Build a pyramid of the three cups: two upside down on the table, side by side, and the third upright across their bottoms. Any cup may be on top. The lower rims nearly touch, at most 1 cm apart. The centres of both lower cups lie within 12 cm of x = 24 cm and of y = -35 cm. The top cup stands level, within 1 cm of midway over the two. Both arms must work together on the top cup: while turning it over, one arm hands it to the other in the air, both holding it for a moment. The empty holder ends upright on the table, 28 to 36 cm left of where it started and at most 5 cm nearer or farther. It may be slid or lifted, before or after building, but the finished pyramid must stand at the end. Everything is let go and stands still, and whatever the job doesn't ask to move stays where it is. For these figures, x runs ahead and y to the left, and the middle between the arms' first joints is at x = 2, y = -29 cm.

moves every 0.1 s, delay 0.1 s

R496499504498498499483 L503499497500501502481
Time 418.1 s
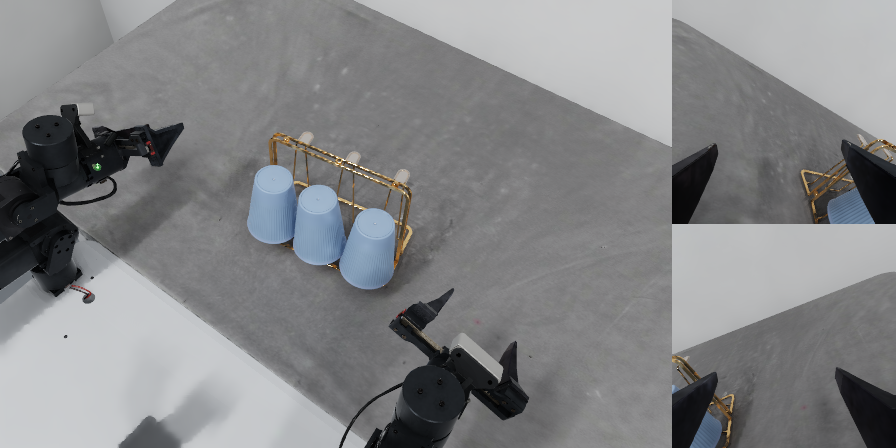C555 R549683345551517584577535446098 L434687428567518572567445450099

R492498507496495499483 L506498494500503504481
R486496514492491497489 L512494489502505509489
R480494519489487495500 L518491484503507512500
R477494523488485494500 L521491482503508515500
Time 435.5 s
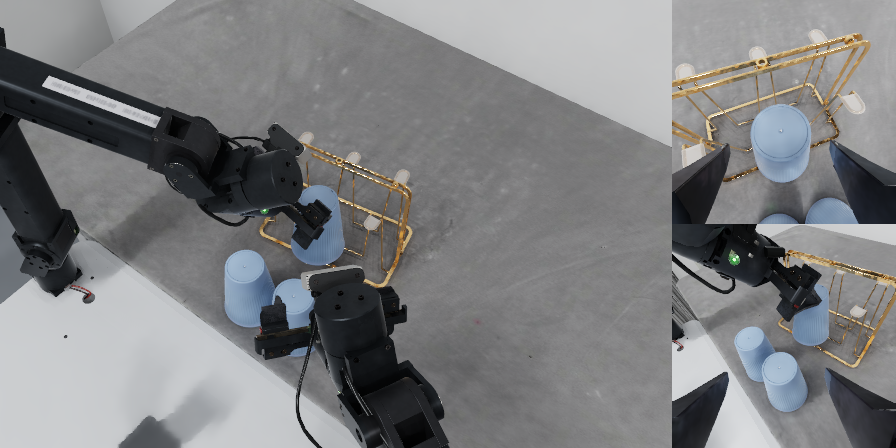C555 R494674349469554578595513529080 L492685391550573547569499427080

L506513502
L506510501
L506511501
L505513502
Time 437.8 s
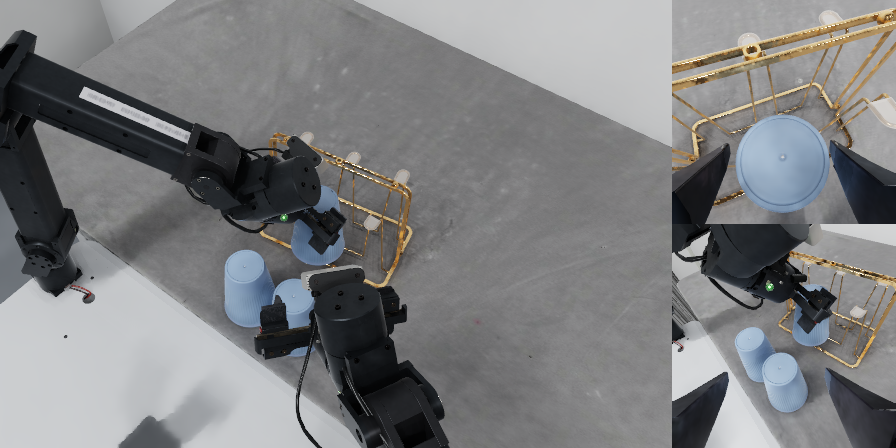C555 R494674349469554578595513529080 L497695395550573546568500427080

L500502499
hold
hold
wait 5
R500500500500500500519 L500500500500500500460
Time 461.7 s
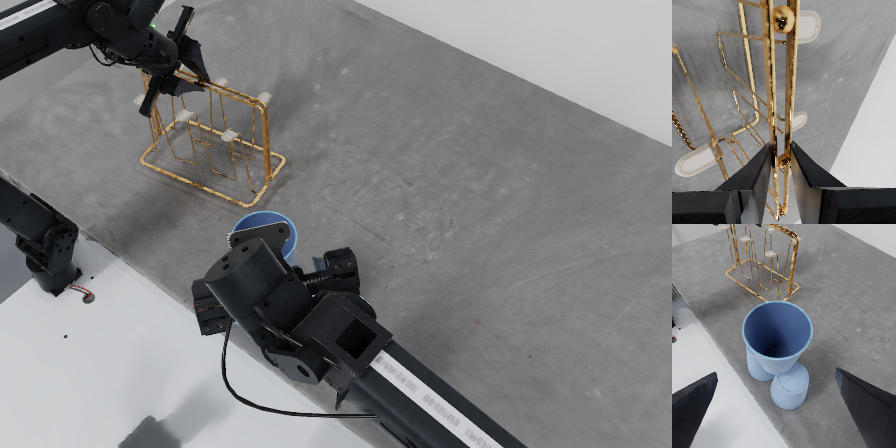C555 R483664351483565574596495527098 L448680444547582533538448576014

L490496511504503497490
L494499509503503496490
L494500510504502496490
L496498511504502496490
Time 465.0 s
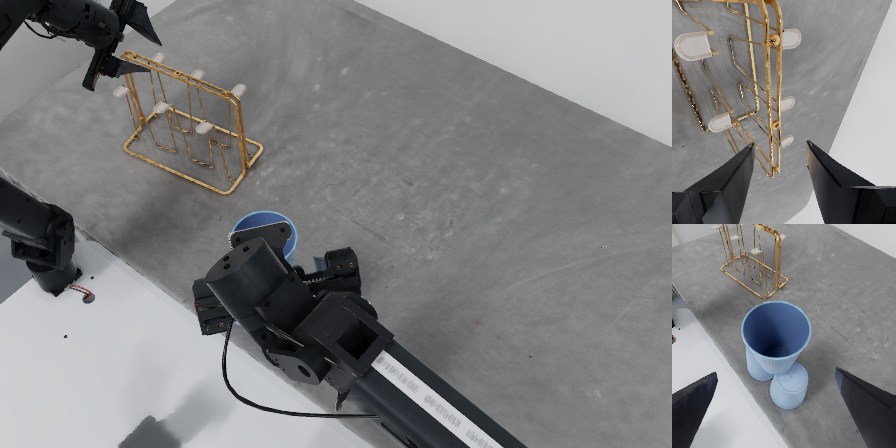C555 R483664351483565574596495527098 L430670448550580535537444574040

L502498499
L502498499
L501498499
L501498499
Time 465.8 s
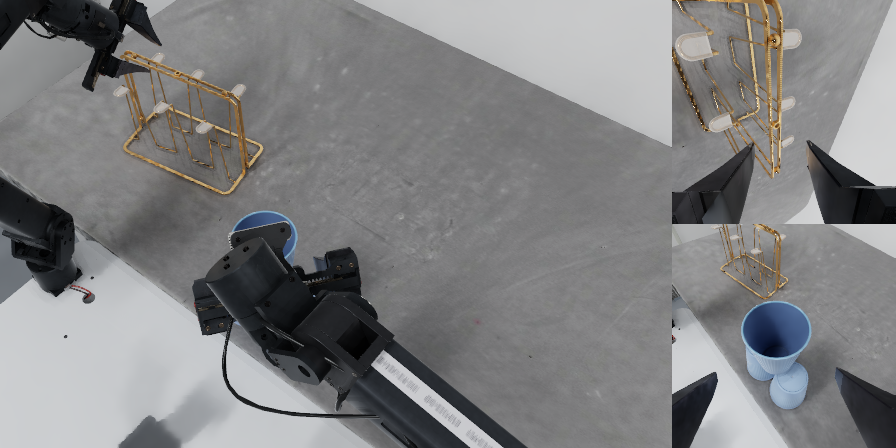C555 R483664351483565574596495527098 L430670448550580535537444574040

L502498499
L501498499
L501498499
L502498499
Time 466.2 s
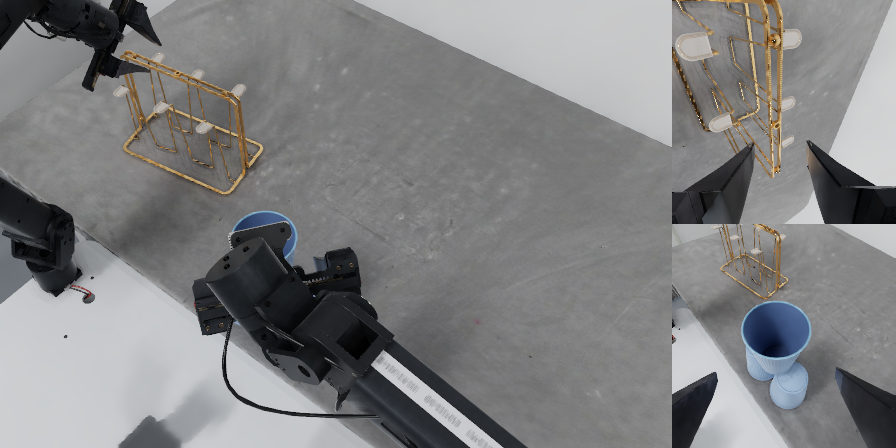C555 R483664351483565574596495527098 L430670448550580535537444574040

L502498499
L501498499
L501498499
L502498499
L502498499
L501498499
L502498499
L502498499
L501498500
L502498499
L502498499
L501498499
L502498499
L502498499
L501498499
L501498499
L502498499
L502498499
L501498499
done
